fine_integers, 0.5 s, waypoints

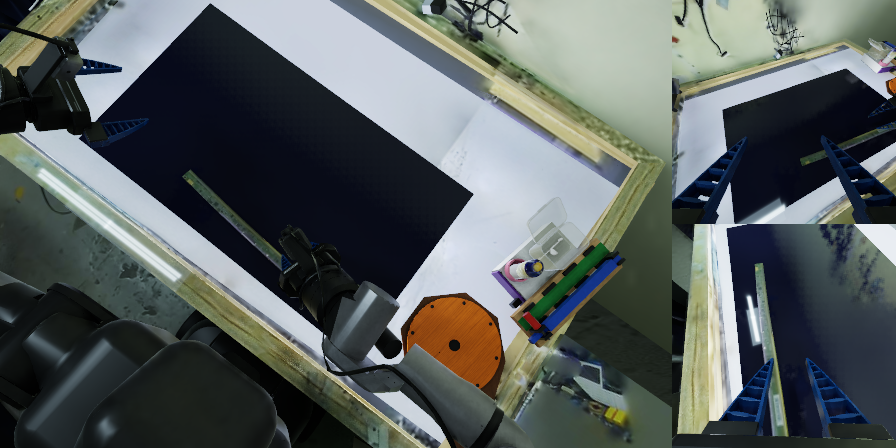R 315 46 66, 17 63 -76, 96 -28 -1, 44. L 339 404 261, 75 -33 -57, -41 -91 -1, 101. Camera 249 -66 927, 18 9 -98, 60 -80 4
31526,4585,6621,-20804,-15558,-7660,4443,33898,40373,26058,25723,-5525,13514,10100

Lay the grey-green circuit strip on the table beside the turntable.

28934,11297,5703,-18828,-17136,-7262,4550,33898,40373,26058,25723,-5525,13514,10100
